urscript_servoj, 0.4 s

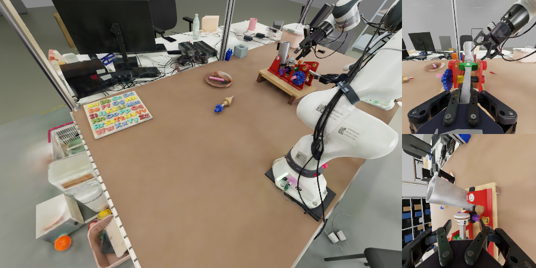R joints 34 0 0 -136 78 155 -23, 458 -141 204, 19 66 -73, -9 -72 -68, 75. L joints -90 28 3 -115 84 111 -140, 256 -75 175, 94 -11 -32, -11 -99 1, 23. Camera 4 1086 669, 47 -45 -76, -62 -78 7
servoj([0.6004, -0.0018, 0.0076, -2.3716, 1.3609, 2.6984, -0.3973]) # right
rq_move(38) # right
servoj([-1.5738, 0.4915, 0.0499, -2.0135, 1.4640, 1.9314, -2.4490]) # left
rq_move(189) # left

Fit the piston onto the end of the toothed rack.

servoj([0.6058, 0.0492, 0.0149, -2.3203, 1.3885, 2.6674, -0.4222]) # right
rq_move(40) # right
rq_move(254) # left
